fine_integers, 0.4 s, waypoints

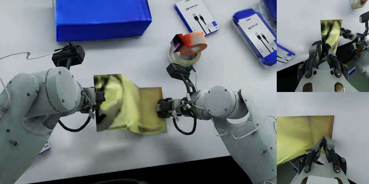R 372 -114 11, 23 46 -86, -4 -87 -49, 0. L 376 89 140, 17 -47 -87, -2 -88 47, 8. Camera 174 177 863, 28 -26 -93, -14 -96 22
37157,-11358,1056,-26231,1334,-2912,0,37604,8928,14022,26363,257,2297,814

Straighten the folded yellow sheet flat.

36858,-11648,701,-26340,1408,-2783,0,37268,-861,16031,26333,12,2524,0
